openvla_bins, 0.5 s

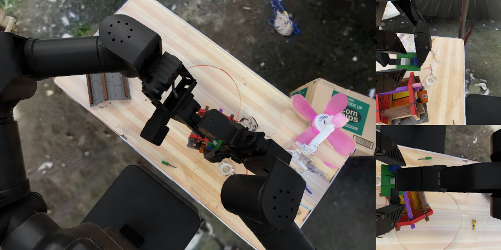R 78 44 675, -29 0 96, 54 -82 17, 72. L 57 29 644, 52 49 70, -66 -29 69, 28. Camera 985, 0 -18 -98

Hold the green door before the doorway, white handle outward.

128 128 128 128 128 128 74 134 134 137 128 128 128 66
